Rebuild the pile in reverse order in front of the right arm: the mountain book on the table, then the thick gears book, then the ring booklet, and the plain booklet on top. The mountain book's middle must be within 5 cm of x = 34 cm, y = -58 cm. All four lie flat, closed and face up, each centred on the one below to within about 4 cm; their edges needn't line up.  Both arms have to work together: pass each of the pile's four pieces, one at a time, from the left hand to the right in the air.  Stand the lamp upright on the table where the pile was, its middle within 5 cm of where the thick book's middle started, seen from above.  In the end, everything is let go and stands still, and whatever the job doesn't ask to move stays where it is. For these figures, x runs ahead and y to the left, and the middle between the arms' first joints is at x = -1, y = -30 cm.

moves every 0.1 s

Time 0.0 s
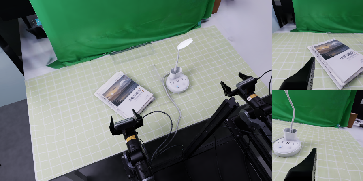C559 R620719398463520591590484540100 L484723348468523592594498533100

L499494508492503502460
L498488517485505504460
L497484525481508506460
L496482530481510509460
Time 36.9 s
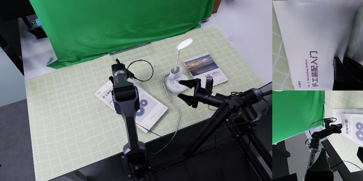C559 R549700370419529551507591458066 L477758397496600503576505435012

R501502501 L535503472496501499500
R501502501 L536503470497501499500
R500502500 L531502474497500499500
L532502472497500499500
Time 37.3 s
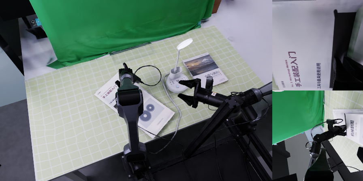C559 R549700370419530551507591458066 L485758391497600502576504435012

L534502469497500499500
L529503474497500499500
L528504474496501499500
L527504474497501500500
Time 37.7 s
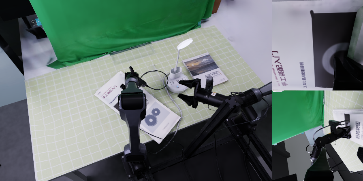C559 R549700370419530551507590458066 L493758384497600503576504435012

L519488482497501500500
L510473490497501500500
L503473495497501500500
L510477485500504502540
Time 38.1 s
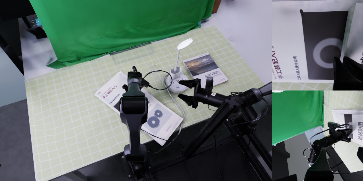C559 R549700370420530551507590458066 L496753381497600500576502435012

L518482476503508503540
L523484468505511505540
L516489477505508505524
L515492477506508505511
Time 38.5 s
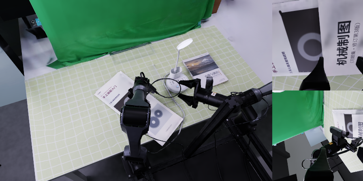C559 R549700370420530551507590458066 L503748370493600502569506428068

L517493476508509505500
L521494470509511505500
L515495480507509504500
L515495479507509503500
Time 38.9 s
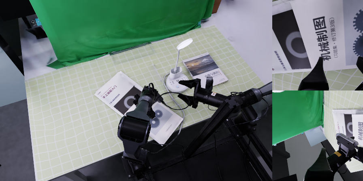C559 R549700370420530551507590457066 L508747361490599508561513422069

L517494476508510503500
L520494469509512504500
L514495479508508503500
L513495478508508503500
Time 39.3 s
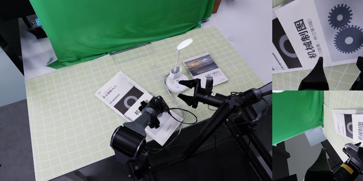C559 R549700370420530551507590457066 L514746351487598517550521416069

L514495473508510503500
L516495466508512503500
L510495475506508503500
L509496475507507503500
